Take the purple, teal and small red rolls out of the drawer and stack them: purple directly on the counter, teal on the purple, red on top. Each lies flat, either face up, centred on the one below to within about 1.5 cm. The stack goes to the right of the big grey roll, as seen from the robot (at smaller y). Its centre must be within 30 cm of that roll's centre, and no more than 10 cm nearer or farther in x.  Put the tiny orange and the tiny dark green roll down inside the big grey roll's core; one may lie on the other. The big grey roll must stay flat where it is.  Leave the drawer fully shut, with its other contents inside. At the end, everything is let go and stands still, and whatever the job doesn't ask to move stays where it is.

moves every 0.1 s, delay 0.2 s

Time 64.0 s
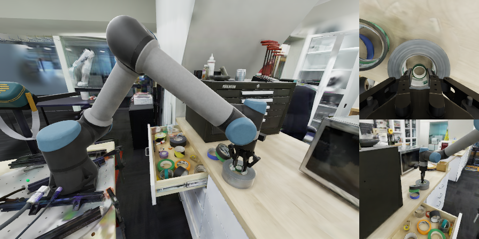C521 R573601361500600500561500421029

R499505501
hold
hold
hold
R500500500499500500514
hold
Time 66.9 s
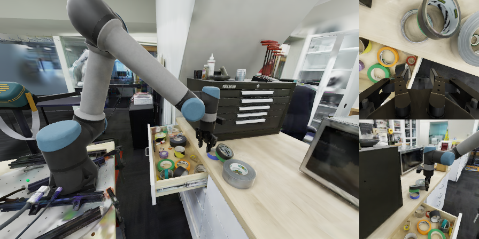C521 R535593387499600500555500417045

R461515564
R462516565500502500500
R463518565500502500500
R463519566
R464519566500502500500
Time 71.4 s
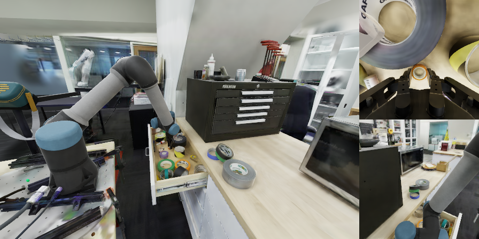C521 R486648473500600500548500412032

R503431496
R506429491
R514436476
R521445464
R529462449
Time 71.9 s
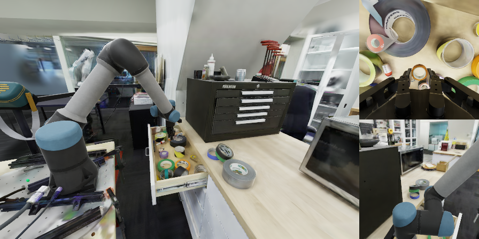C521 R488621469500600500548500412032

R532471443
R534478438
R535478438
R535478438
R535479438
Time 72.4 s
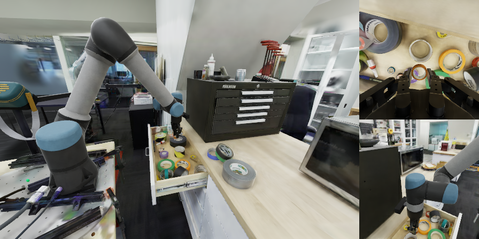C521 R500609447500600500548500412032

R534479438
R534479438
R535480439
R536481439
R538482440
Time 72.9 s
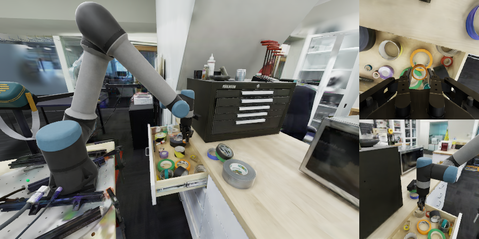C521 R518599416500600500548500412032

R541482441
R545485443
R547487444
R550491447
R552493449
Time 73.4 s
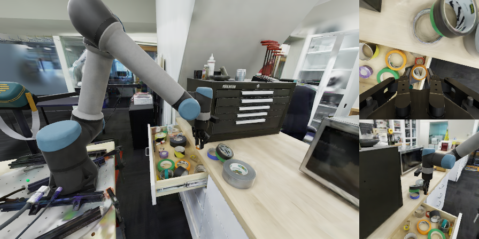C521 R536593389500600500548500412032

R556497453
R558500455
R558504461
R557506466
R542506478
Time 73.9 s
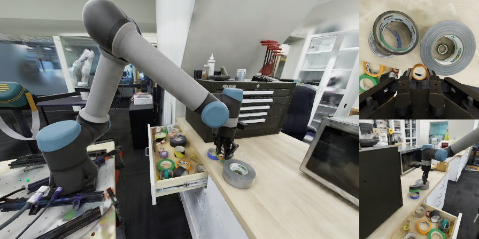C521 R558592369500600500548500412032

R530504486
R512502494
R506501497
hold
hold
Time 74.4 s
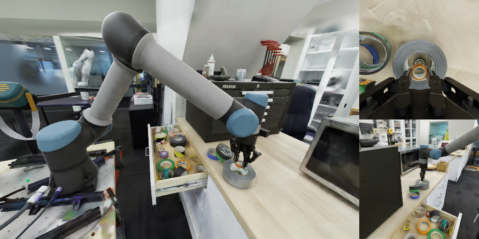C521 R573594361500600500548500412032

hold
R501506500
R502513500
R501520500
R500522500
R499519500
R500516500
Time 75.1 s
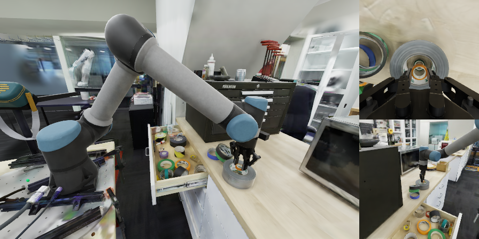C521 R574599361500600500548500412032

R500509500
R500505500
hold
hold
R499501500500500500514
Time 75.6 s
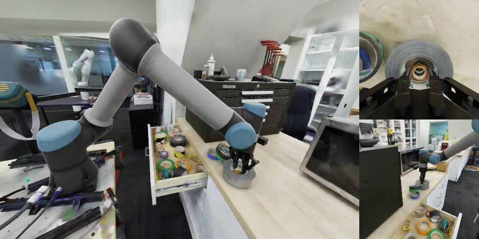C521 R574603361500600500548500412032

hold
hold
R500499500500500500496
R500499500500500500494
R500499500500500500494
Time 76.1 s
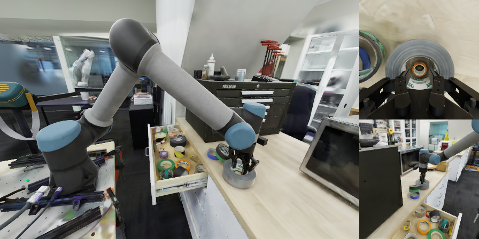C521 R573604361500600500548500412041

hold
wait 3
R500491500
R500483500
R500467500
R499457500
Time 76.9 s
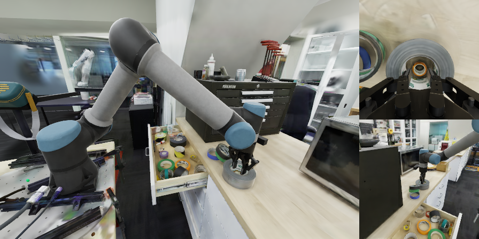C521 R573602361500600500548501412035

R489461505500503500540
R479473509500505500540
R459488517500510500540
R446494523500512499532
R437500531500514499519
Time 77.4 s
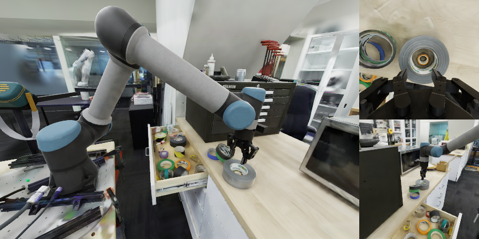C521 R566588363499600501543501410064

R438502535499514499506
R440507540500512500500
R443510544500511500500
R446514548500509500500
R447515550499510500500
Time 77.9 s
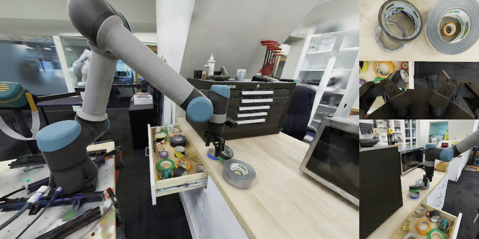C521 R541590377500600500525500403082

R449517550500509500500
R451517551500509499500
R452519552500508499500
R452519553500508500500
R453520553500507500500
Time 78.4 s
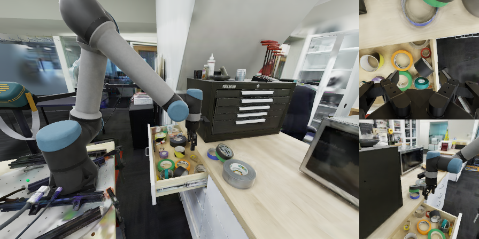C521 R516598402500600500509500400082

R453521553500507500500
R453522554500507500500
R453522553500507500500
R453524553500507500500
R453526552500507500500
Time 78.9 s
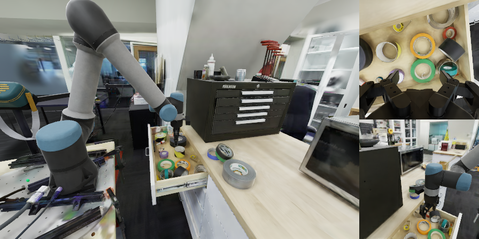C521 R498606423500600500499500400082

R458536547500507501500
R462545542499507501500
R473556529499504500500
R481560520
R492548508
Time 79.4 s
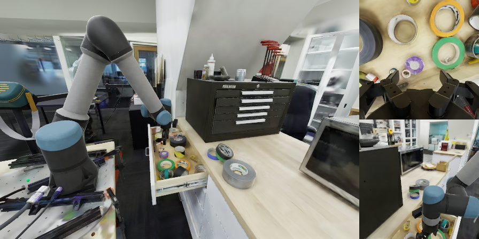C521 R478624446500600500487500401082

R496534504
R499515501
R499507501
hold
hold
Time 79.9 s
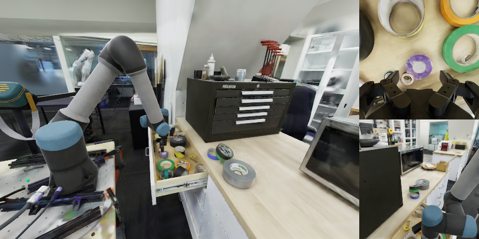C521 R476638448500600500487500401082

R499506501
R499512501
R499523501
R499529501
R499527500
R500519500
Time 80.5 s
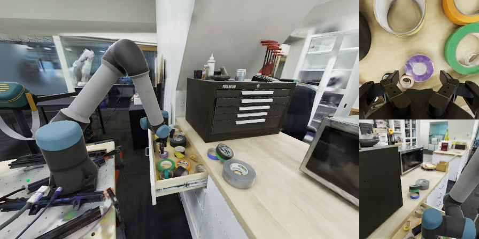C521 R476643448500600500487500401082

R500513500
R500512501
R500508500
R500503500
hold
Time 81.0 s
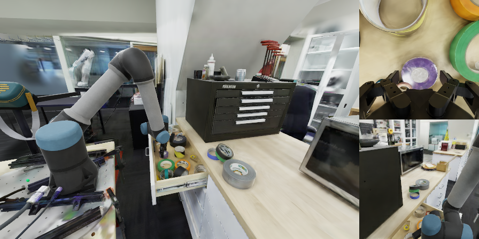C521 R476650448500600500487500401082

hold
R500500500500501500490
R500500500500501500490
R499500496500500500491
R499500492
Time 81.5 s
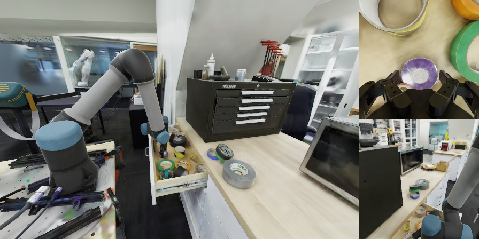C521 R476651448500600500487500401072

R499500488
R499500488
R500499492
R500499497
R501498500501501500460
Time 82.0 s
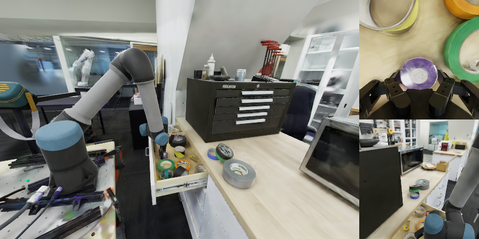C521 R475651444500600499487499401072

R501498500501501500460
R501499500500500500460
R501498500500500500460
R500499501500500500460
R499499500500500500460
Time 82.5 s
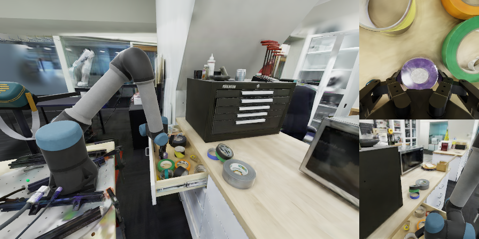C521 R475651444500600500487500401068

hold
R500491500
R500483500
R500461500
R500447500
R503432496
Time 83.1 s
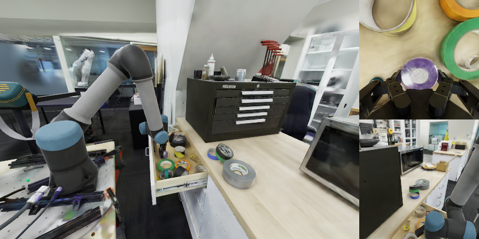C521 R475647444500600500487500401068

R506431492
R514439478
R521449467
R531466451
R536476445
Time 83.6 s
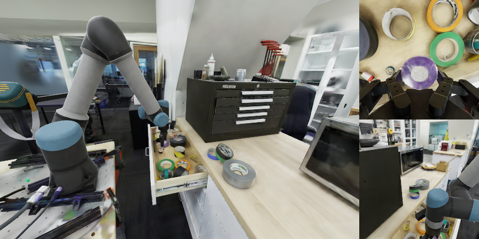C521 R478619439500600500487500401068

R539485439
R538487439
R538487438
R538488438
R539487438
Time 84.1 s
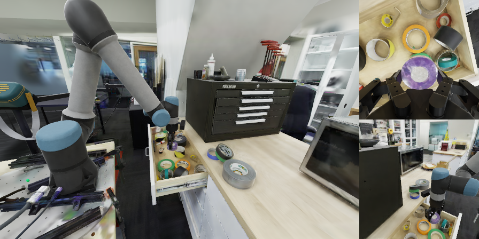C521 R496609411500600500487500401068

R539487438
R540486439
R541487439
R542488440
R543488440
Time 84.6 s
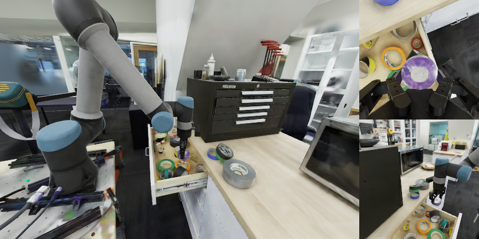C521 R512604386499600500487500401068

R544489441
R545490442
R546492443
R548493444
R551495447
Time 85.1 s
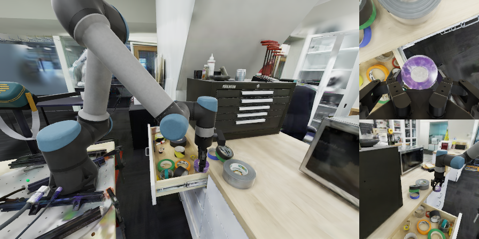C521 R531599359500600500487500401068

R553496449
R556498452
R558499454
R557502458
R555503460
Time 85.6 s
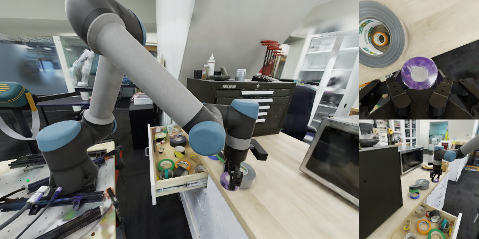C521 R555596336500600500487500401068

R541514470
R530524478
R513529489
R507526494
R501516498
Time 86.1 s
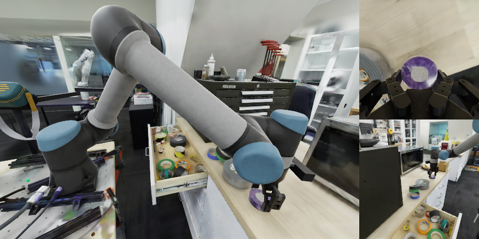C521 R574601322500600500487500401068

R500508499
hold
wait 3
R500507500
R500513500
R500515500
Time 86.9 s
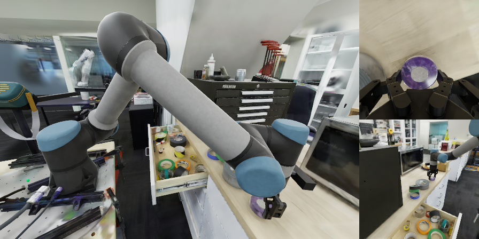C521 R575606321500600500487500401068

R500513500
R500508500
R500505500
R499502501
hold
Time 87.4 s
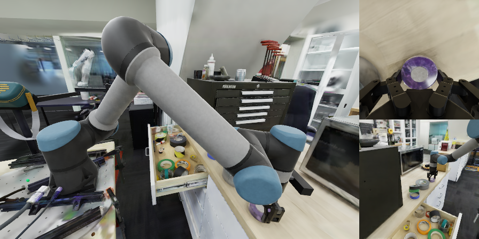C521 R576611321500600500487500401068

R499501500500500500517
R499501500500500500517
R499501501500500500517
R499500501500500500511
R500500500
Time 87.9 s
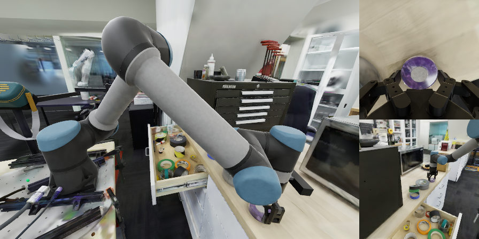C521 R576611321500600500487500401080

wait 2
R500491500
R500483500
R499464501
R498452502
R488454509500505500460
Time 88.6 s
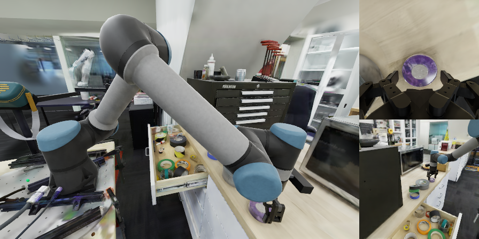C521 R575607321500600500487500401085

R478467516500510500460
R460485528500517500460
R449495535500521499468
R441503540500523499484
R441504541500524499493
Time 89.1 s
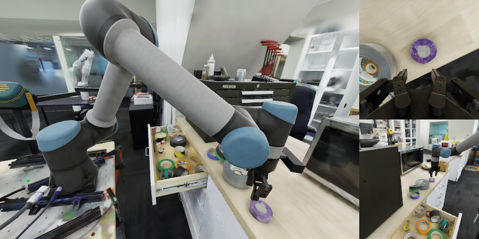C521 R562595330499600500470500405041

R440505543500523500500
R441505544500523500500
R442506546500523500500
R443506546500524499500
R444506548500525499500
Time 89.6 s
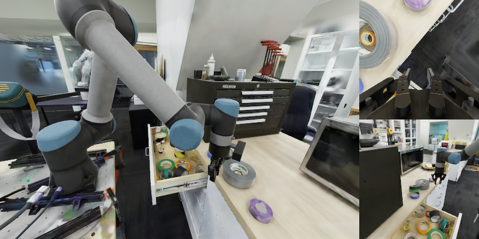C521 R535598349499600500437500422034

R445506549500526499500
R446506550500526500500
R447507550500525500500
R447508551500525500500
R447509551500525499500
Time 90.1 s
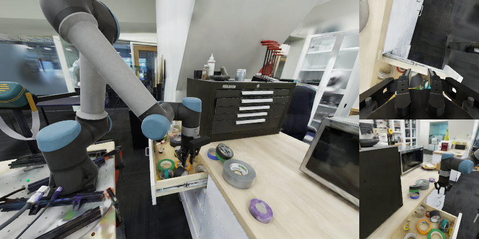C521 R512602369499600500414500449034

R452520547500525499500
R457531542500524500500
R470546530500515500500
R478554520500507500500
R490546509
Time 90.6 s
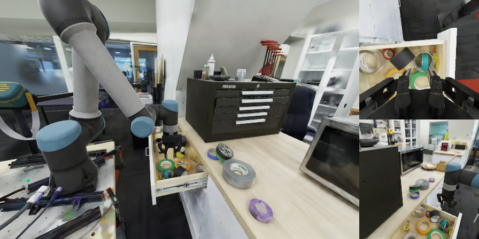C521 R491611390500600500401500485034

R495533504
R500514501
R499507501
hold
hold
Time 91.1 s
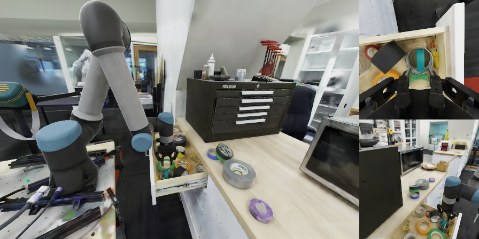C521 R487626393500600500401500488034

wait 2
R500502495
R500504490
R500514490
R500522495
R500525498
R500521499
R501515499
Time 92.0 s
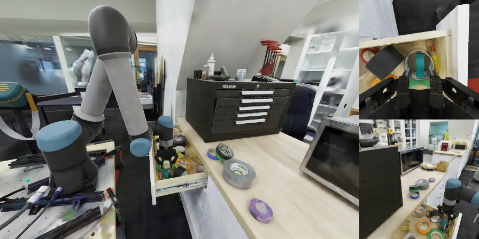C521 R487633391500600500401500488034

R501513500
R501507500
R501503500
hold
hold
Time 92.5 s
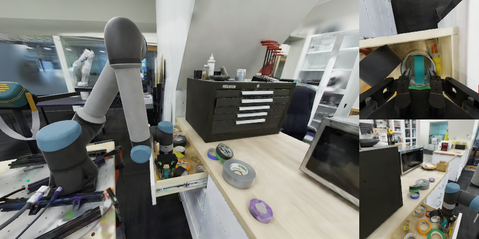C521 R487638391500600500401500488034

R501500500500500500466
R501500500500500500466
R501500500500500500468
R500499500500500500481
R500499500500500500481
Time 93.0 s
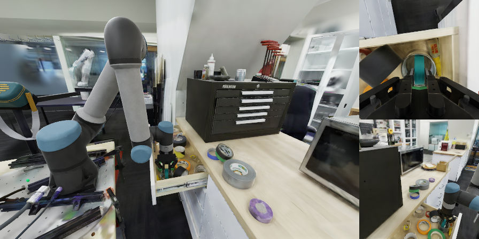C521 R487638391500600500401500488019

R500499500500500500481
hold
R500492500
R500485500
R500476500
R500472500
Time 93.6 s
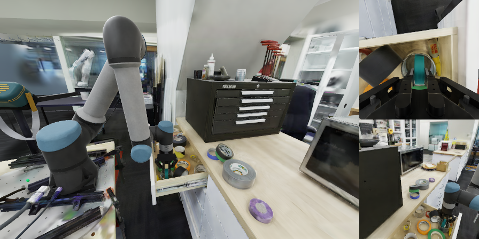C521 R487636391500600500401500488019

R500457499
R500446499
R502433497
R504430496
R514437485
